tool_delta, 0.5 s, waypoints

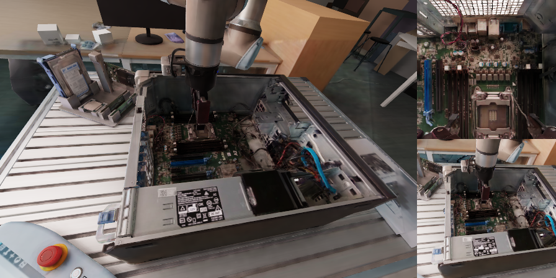R 8 325 364, 0 100 -1, -18 1 98, 87. Camera 410, 10 75 66, 99 -13 0

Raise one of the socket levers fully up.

R514499496501500500500
